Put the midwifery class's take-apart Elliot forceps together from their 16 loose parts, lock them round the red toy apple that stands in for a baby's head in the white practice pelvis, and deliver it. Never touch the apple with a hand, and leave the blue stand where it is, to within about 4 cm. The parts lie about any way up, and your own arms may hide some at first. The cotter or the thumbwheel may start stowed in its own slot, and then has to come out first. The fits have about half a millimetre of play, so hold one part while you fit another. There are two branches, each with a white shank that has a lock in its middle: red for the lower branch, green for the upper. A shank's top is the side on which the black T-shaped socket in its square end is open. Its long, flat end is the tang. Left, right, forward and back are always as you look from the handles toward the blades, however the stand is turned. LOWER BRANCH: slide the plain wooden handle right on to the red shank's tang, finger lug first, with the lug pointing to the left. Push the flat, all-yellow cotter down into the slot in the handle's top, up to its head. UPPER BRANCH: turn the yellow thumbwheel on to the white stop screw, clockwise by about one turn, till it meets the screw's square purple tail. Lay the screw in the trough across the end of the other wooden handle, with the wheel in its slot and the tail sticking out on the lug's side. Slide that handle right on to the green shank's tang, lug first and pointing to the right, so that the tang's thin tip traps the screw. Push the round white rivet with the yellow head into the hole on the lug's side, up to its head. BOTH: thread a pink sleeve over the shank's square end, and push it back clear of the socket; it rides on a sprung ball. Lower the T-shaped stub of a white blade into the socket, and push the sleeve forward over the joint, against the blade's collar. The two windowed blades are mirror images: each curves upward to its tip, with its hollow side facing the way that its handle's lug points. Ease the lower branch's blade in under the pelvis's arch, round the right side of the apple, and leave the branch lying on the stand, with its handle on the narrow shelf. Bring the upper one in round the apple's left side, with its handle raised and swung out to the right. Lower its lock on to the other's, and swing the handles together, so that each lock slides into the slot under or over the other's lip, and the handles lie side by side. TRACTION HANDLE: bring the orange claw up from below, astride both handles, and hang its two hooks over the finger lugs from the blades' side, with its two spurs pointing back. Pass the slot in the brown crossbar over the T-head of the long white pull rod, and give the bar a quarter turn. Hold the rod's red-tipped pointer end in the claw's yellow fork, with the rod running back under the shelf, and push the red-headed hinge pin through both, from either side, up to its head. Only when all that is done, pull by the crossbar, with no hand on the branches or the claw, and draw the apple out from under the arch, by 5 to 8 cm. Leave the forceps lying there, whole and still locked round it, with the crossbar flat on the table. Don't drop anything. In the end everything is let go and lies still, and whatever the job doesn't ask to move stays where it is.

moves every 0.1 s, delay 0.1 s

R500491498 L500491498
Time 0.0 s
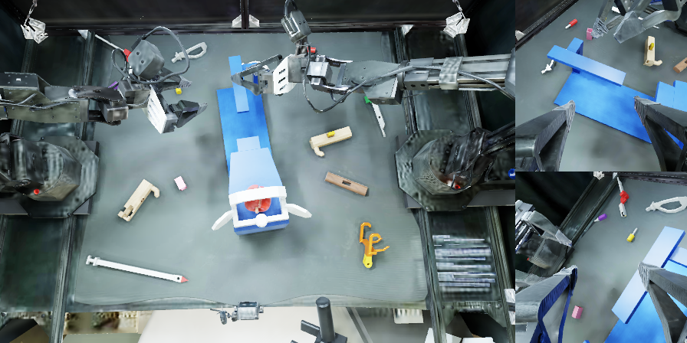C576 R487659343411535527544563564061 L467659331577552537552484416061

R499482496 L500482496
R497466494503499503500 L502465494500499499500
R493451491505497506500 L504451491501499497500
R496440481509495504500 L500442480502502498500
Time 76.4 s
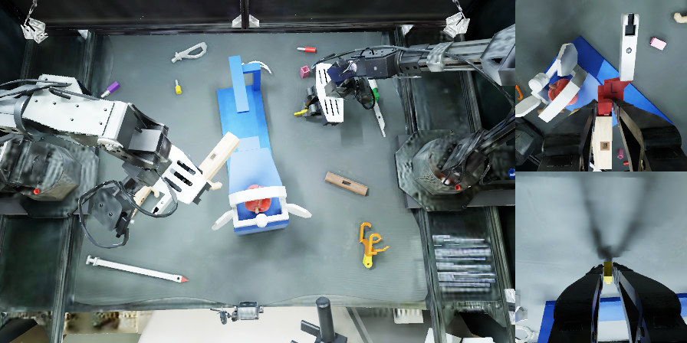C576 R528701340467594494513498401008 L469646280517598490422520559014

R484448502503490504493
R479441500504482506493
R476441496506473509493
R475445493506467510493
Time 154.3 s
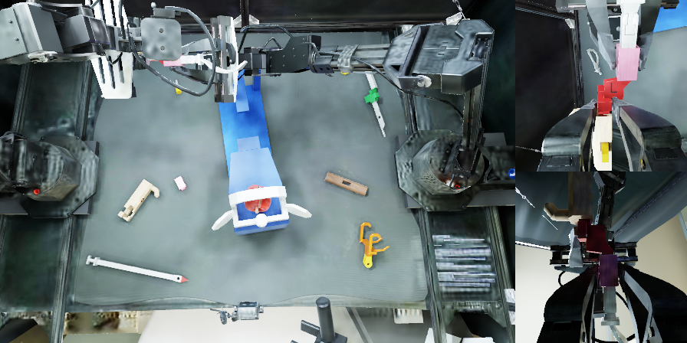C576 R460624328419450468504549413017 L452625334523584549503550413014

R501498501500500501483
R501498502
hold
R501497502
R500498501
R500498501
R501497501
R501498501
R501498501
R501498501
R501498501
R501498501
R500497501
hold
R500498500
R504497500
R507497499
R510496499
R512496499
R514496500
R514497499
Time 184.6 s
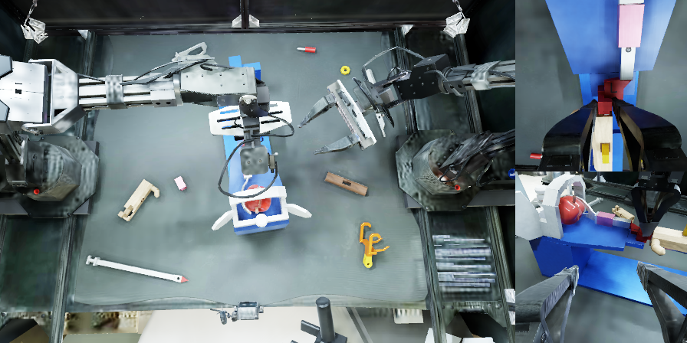C576 R523668309412520456454493589058 L494673313502600499401502487014

R500508499497500497500
R501510498496500496500
R500509499497500497500
R500509499497500497500
R500509499497500497500 L500498499
R500510499496500496500 L500496497
R500509499496500496500 L499496497
R500509499497500497500 L499497498
R500509499497500497500 L500497497
R500509500497501497500 L501496498
R500509500497501497500 L500497497
R500509499497500497500 L500497497
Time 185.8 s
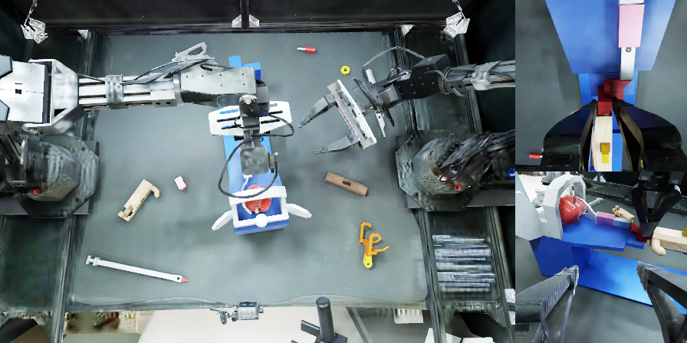C576 R523668309413520456454494589058 L494673313502600500401502486014

R500509499497500497500 L500496498
R500509499497500496500 L500497497
R500509499497500496500 L500496497
R500510499497500496500 L501496498
R500509499496500497500 L500497497
R500509499496500497500 L500497497
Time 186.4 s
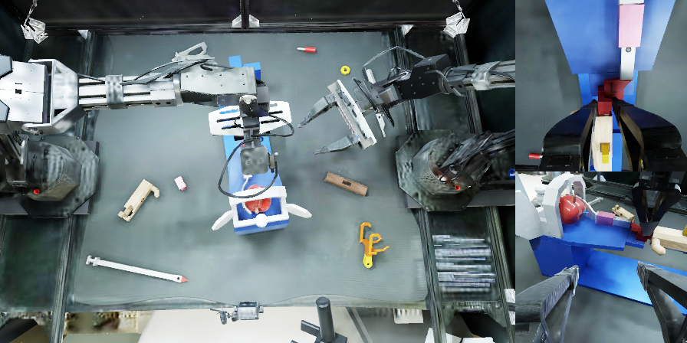C576 R523668309413520456454494588058 L494673313502600500401501486014

R500509499497500497500 L501497498
R500509499497501497500 L500497497500500500516
R500509500497501497500 L501496498500500500516
R500509500497501497500 L501497498500500500513
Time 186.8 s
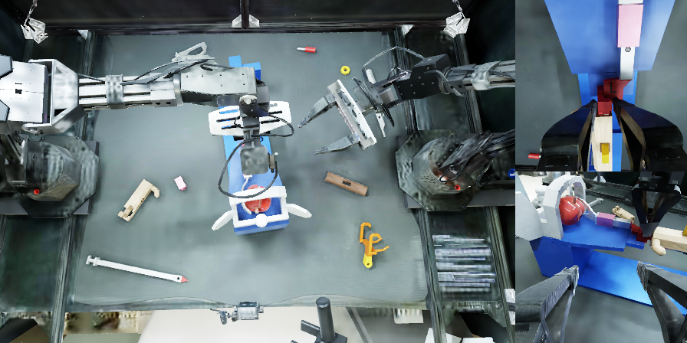C576 R523668309412520456454494589058 L494673313500600499401500486026

R500510499497500496500 L502495498
R500510499497500496500 L503495498
R501510498497500496500 L503495497
R500509498497500497500 L503495497
R500509498497500497500 L503495498
R500509499497500497500 L503495497
R500509498497500497500 L503495498
R500509498497500497500 L503495498
R500509498497500497500 L503495497
R500509499497500496500 L503495498
R500509498497500497500 L503495497
R501509498497500497500 L503494498
R500509498497500497500 L503495497
R500509498496500497500 L503495498
R500509498497500496500 L503494497
R500509498497500496500 L503494498
R500509499497500497500 L503496498
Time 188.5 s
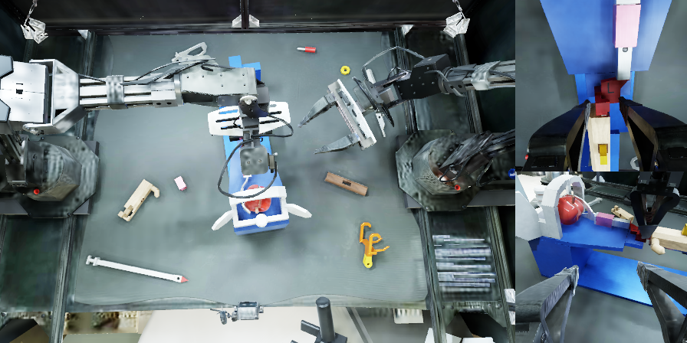C576 R523668309412520456454494589058 L493673313500600499401500486028

R501509498496500497500 L503495498
R500509499497500497500 L503495498
R500510499497500496500 L503495498
R500510498497500496500 L503496498
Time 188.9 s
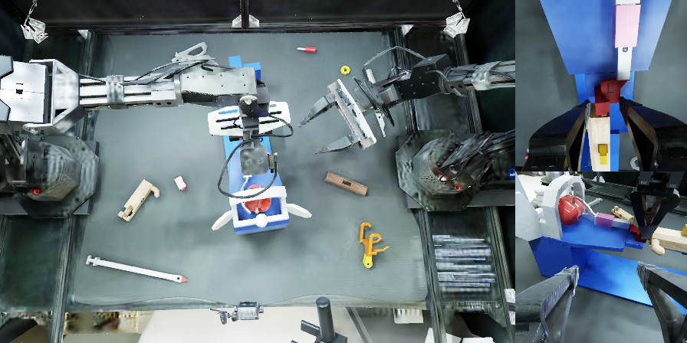C576 R523667309412520456454494589058 L493673313500600499401500486028

R502512503494497492487 L503485498
R503513508492495487487 L503475498
R507516516490493480492 L502466502500499498500
R510520521490492474500 L502460505500498498500
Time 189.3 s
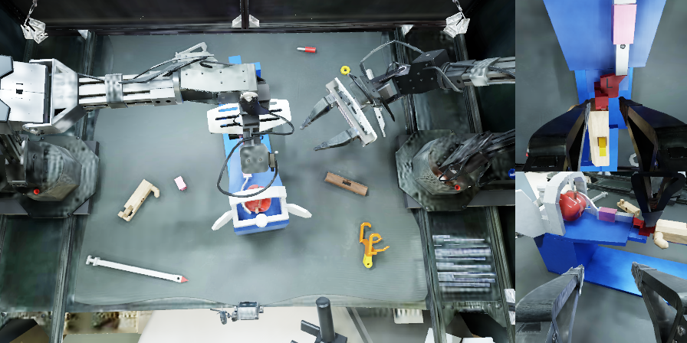C576 R524669310416525451450502587047 L493670313499600499401499486028

R517526528491495468500 L493464523500488497516
R522529531492496463500 L484471542500478498516
R526530537496500461500 L473478558500470497509
R528531541499503461500 L465481564500466497500
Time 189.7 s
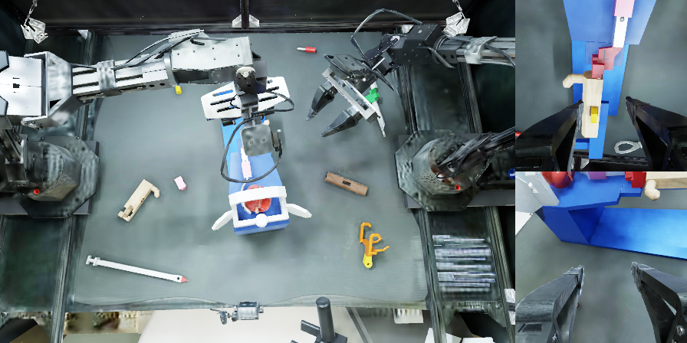C576 R531676321437553443454533582047 L488661324498600499407498464044

R530529545502508462500 L459488562500464497500
R531527548504511463500 L456493558501465497500
R530523552507514464500 L451498553501465498500
R529521554510516466500 L449501549501464498500
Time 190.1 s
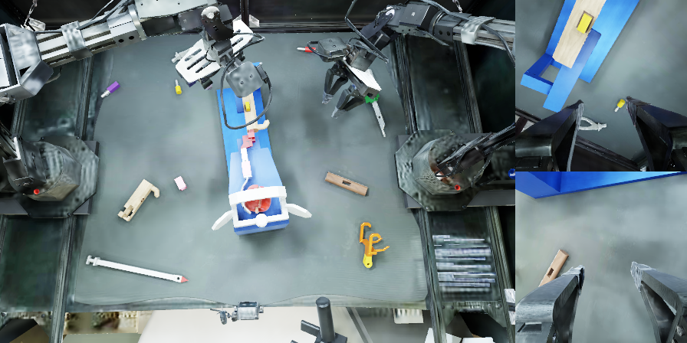C576 R540683335457576452479544587047 L475661342499600499428498431044

R528518557512518469500 L445504545501463498500
R528516560514520471500 L443507541501463498500
R527513562517522474500 L440510535501464498500
R525511563519522476500 L438513531501463498500
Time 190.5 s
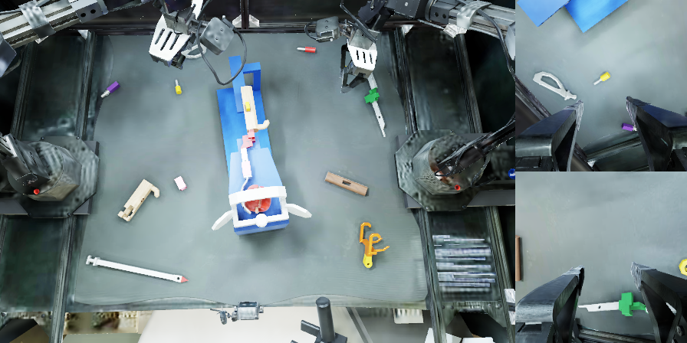C576 R551687357483595475521528594047 L452666358499600498472498404044

R520516557519520481500 L437515525501463498500
R516521551518517485500 L436519520501463499500
R508527533511510491500 L435522514502463499500
R502530518506504496500 L436524508502463499500
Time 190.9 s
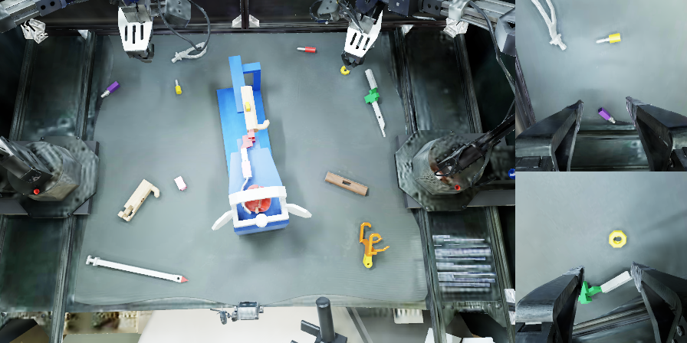C576 R558692373498600498544503590047 L429674364500600498520498402044

R498523508502501498500 L438528501501464499500
R499516502 L440531497501464499500
R499511500 L449534493501470500500
R499510500 L457534491501475500500
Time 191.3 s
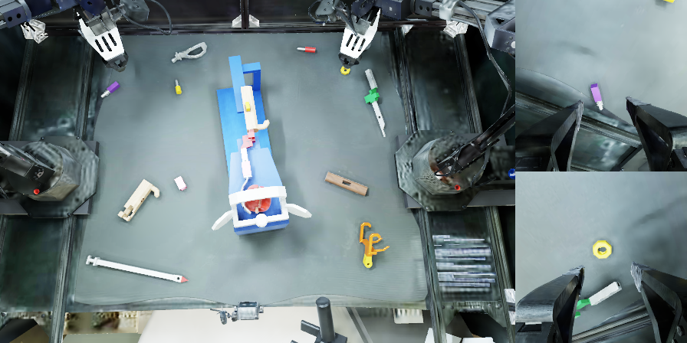C576 R558695375499600500545500589047 L408685363500600498561499420044

R499507500500501500500 L475532493501485500500
R499505499 L488529497501493500500
R499505499 L496518500
R499505499 L498510500
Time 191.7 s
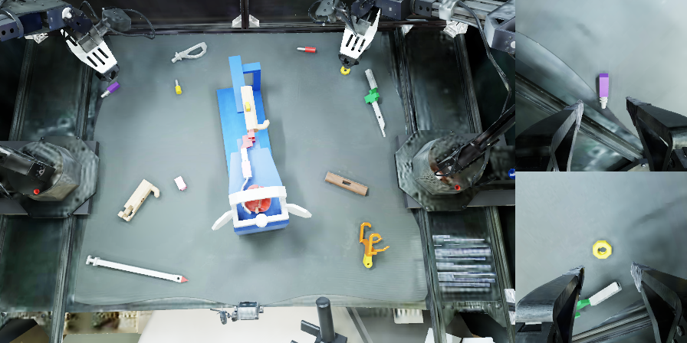C576 R558695375499600500545500589047 L402695361501600500571499429044

R499505499 L499504500
R498505499 L498504499
R499505499 L497503497
R498505499 L496502495
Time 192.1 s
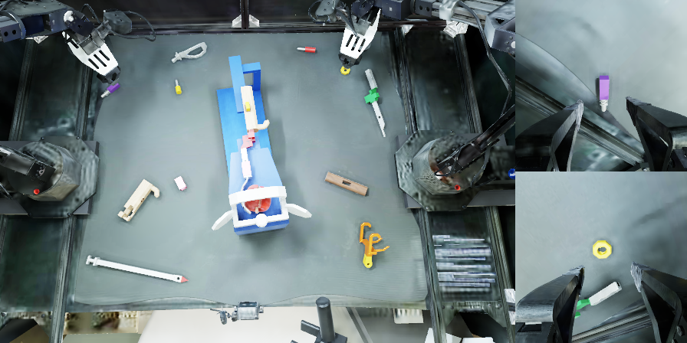C576 R558695375499600500545500589047 L402695361501600500571499429044

R499505499 L497501496
R499505499 L498500499
R498505500
R499506499
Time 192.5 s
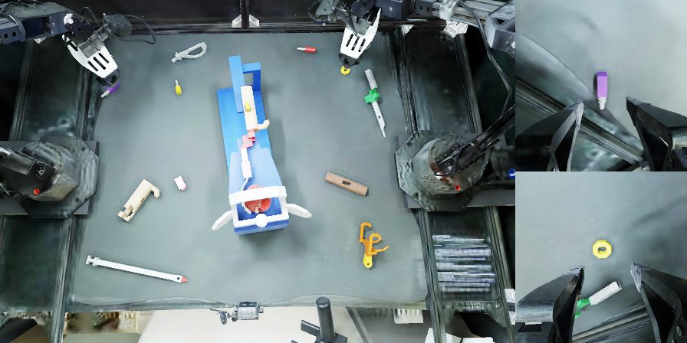C576 R558695375499600500545500589047 L401696359500600499571499429044

R499506499
R499505499
R498505499
R498506500
R498506499
R498505499
R499506499
R498505500
R498506499
R498505500
R498506499
R499513497 L500507499500502500491
R501521496500501499500 L500514498501503499491
R501524495 L500518498501503500494
R500525495499501498500 L500519498
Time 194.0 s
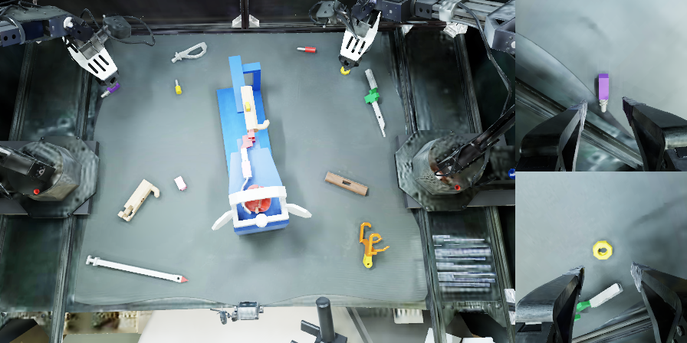C576 R558698375499600501546500589047 L401698360501600501570500428035

R500524496 L500518498
R499523497 L500516498
R499522497 L500515499
R499521497 L500515499
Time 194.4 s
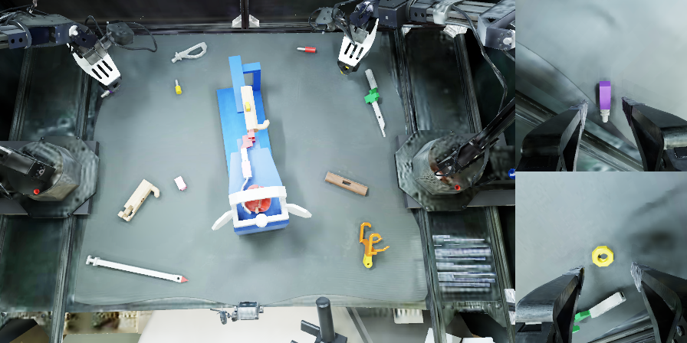C576 R559702375500600501546499589047 L401703360501600502569501428035

R499517497 L500511498
R498513497 L500507498
R498511497 L500505498
R499510497 L500504497
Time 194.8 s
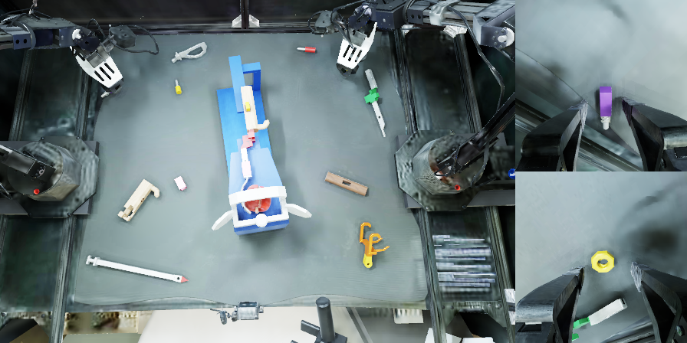C576 R559704375500600501547500589047 L401705360501600502569501428035

R499510496 L500504497
R499510496 L500503498
R498509497 L500503498
R499509497 L500503498
R499509497 L500503498
R499509497 L500503498
R498509497 L500504498
R499509497 L500503498
R498509497 L500503498
R498512496 L501505498
R497515495 L502507499
R498515495 L502507499
R498513495 L501505499
R499508497 L500502498
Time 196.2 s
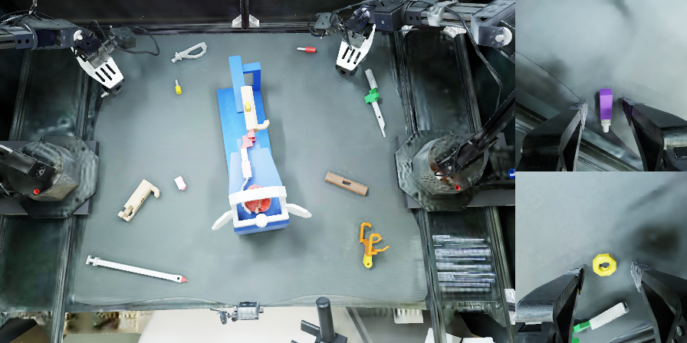C576 R559706374500600501547499588047 L401706360501600502569501428035

R499504498 L499499498
R499504498 L499500497
R498504500 L500500498
R497504501
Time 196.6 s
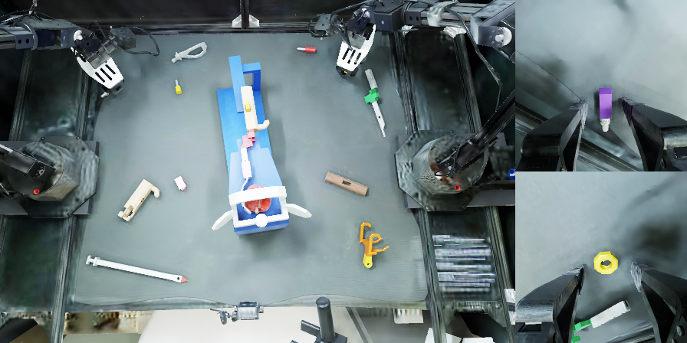C576 R559706374501600499547500588047 L400706359500600501569500428035

R498504501
R498504501
R498505500
R497504501
R497504501
R498505500
R498504501
R497504501
R497504500
R497504501
R496506501 L502500501
R496508501 L502501502
R496507501 L503501502
R496507501 L503501502
R497506500 L501500501
R498504500 L500500500
R498504500
R498505500
R498504501
R497504500
R498505500
R497504501
R498505500
R498504501
R498505500
R498505501
R497504501
R498504500
R497504501
R496506501 L501500501500501500500
R495508502501499499500 L502501503
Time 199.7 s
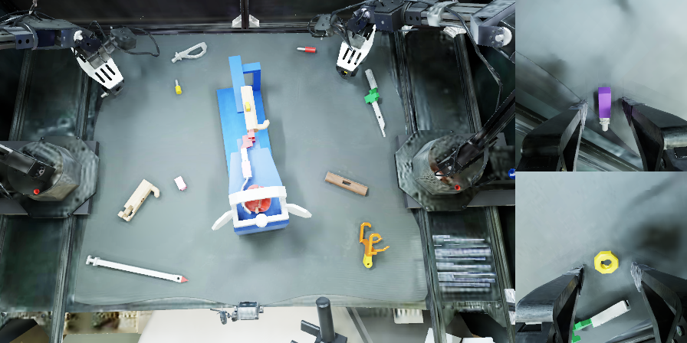C576 R559706374501600499547500588047 L400706359500600501569500427035

R495508502 L502501503
R495508501 L503501503
R495506500 L502500502
R496505501
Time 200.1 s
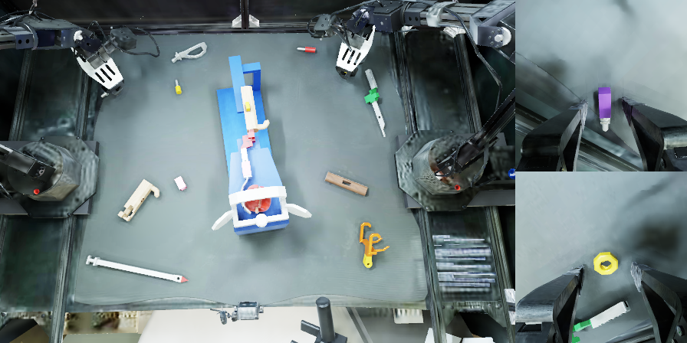C576 R559706374501600500546499589047 L401706359500600500568500427035

R496506500 L502501501
R497506501 L502501501
R496506500 L502501501
R496506500 L502501501
R496506500 L502501501
R496506500
R496506500
R496505501 L501500502
R496506500
R497505500
R497505500
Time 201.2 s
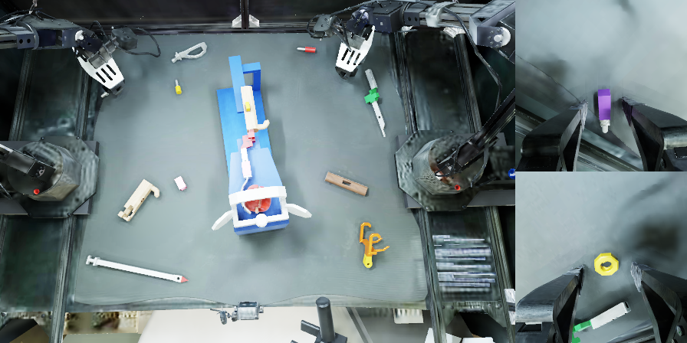C576 R559706374501600500546499589046 L401706360500600501568500427035

R497505501
R497505501
R497505501
R497505501
R497505501
R498504500
R498504499
R499505499
R499505499
R499505499
R499505499499499500460 L499500500499500500466
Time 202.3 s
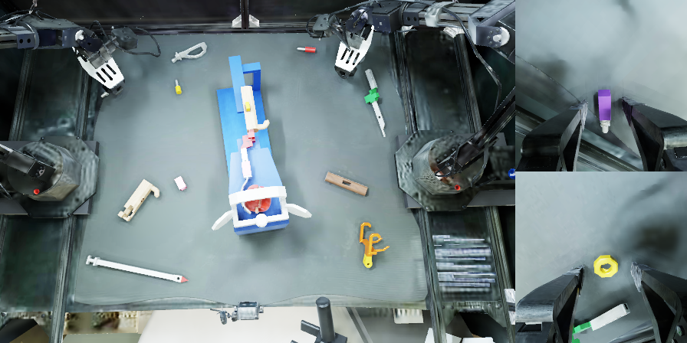C576 R558706374501600501546499589046 L401706360500600501568500427035

R499505499499499500460 L500500501500500499466
R501504499500500500467 L499500500500500500480
R501504500500500499477 L499500500500500500490
R501504500500500499477 L498500500500500500490
